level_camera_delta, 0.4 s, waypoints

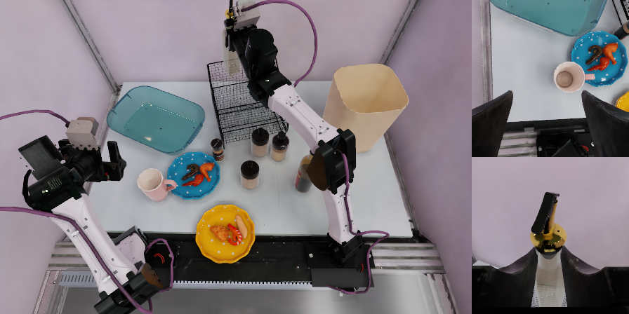R -33 493 744, -33 -28 90, 94 -4 33, 27. L -373 654 387, 8 58 81, 100 -1 -9, 86. Camera 943, -3 86 52, 100 4 0

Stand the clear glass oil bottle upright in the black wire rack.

R484633556474498494473 L500500500
